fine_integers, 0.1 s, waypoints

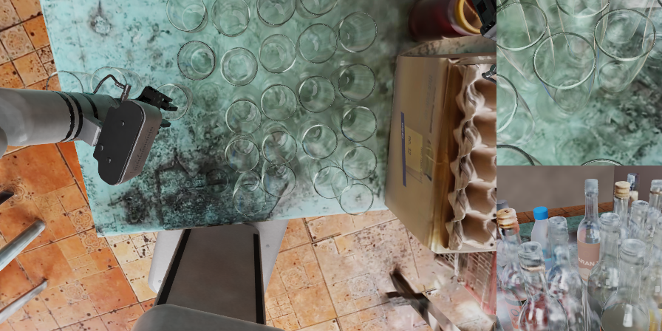R 517 -225 243, 80 13 -58, 14 -99 -3, 64. L 240 167 103, -1 -38 -93, -98 18 -6, 25. Camera 353 54 689, -26 -7 -96, 27 -96 0
51701,-22493,24269,-27150,-1706,-13913,6420,24030,16657,10348,18179,-22019,4223,2528

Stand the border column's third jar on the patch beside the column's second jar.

51701,-22493,24269,-27150,-1706,-13913,6420,23868,16414,9505,18168,-21951,4261,0
